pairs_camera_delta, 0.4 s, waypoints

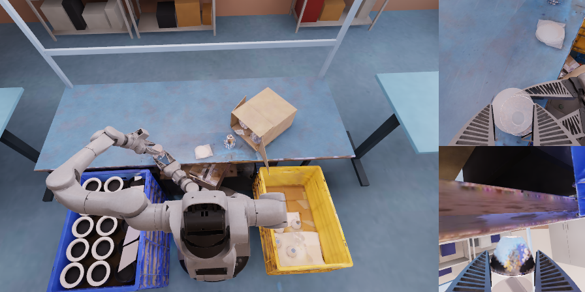R -370 62 1432, -67 -57 47, -74 52 -42, 69. L -386 16 1386, 42 19 89, 54 73 -41, 58. Camera 1318, 0 -50 -87

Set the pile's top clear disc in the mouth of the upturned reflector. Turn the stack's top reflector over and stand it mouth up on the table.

R: position x=-1 y=+3 z=+9 rotation rx=+3.7 ry=+3.7 rz=-4.0 grip=-5 | L: position x=+0 y=+14 z=+11 rotation rx=-0.3 ry=+0.0 rz=+0.1 grip=-4
